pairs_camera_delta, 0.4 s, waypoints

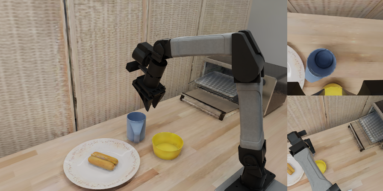R 29 44 852, -26 67 69, 74 -32 59, 34. Camera 557, 4 -91 -42

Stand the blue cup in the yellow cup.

position x=-11 y=+0 z=+29 rotation rx=-2.7 ry=-1.4 rz=+2.3 grip=+1
